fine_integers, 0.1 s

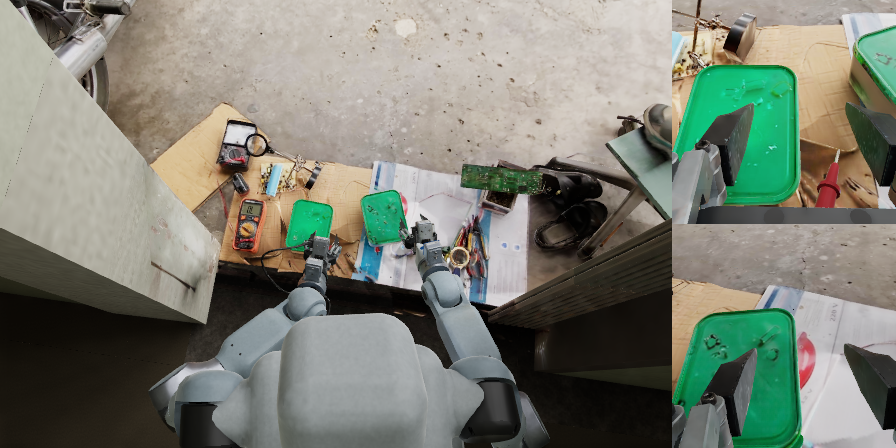R 497 -222 161, 84 11 -54, 14 -99 1, 59. L 461 32 156, 80 -18 -57, -22 -98 0, 60. Camera 29 10 1578, 31 -1 -95, -5 -100 -1
49720,-22218,16135,-26937,-1924,-14803,5886,46116,3176,15646,26768,-3013,14111,5997

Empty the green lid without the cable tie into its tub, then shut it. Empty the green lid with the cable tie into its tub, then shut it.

48944,-22391,16386,-27053,-1912,-14566,5977,45450,3247,16171,26780,-3006,14052,6007
